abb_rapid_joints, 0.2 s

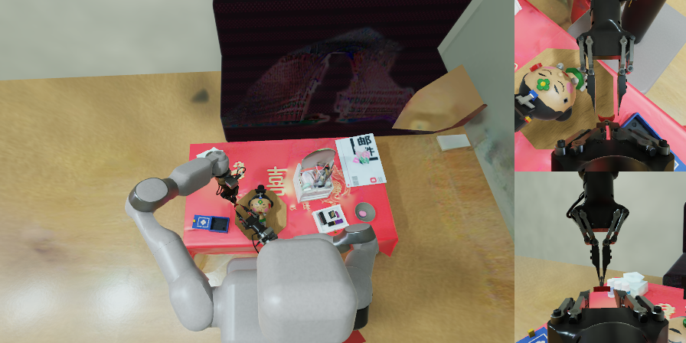R joints -22 62 -77 95 45 25 44, 411 136 225, 74 65 -17, 65 -76 -9, 34. L joints -36 -59 100 -79 -27 -16 63, 431 152 237, -31 -15 -94, -65 76 9, 4. Camera 37 33 1491, 41 0 -91, -3 -100 -2
T_ROB_R: MoveAbsJ [-21.7,61.8,-76.9,94.9,45.3,24.8,43.8], vmax, fine, tool0;
T_ROB_R: g_MoveTo 34.4;
T_ROB_L: MoveAbsJ [-36.2,-58.7,99.7,-79.3,-27.5,-16.5,63.3], vmax, fine, tool0;
T_ROB_L: g_MoveTo 4.0;

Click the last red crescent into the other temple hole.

T_ROB_R: MoveAbsJ [-21.3,62.4,-76.6,94.1,46.0,24.6,43.3], vmax, fine, tool0;
T_ROB_R: g_MoveTo 33.0;
T_ROB_L: g_MoveTo 0.0;
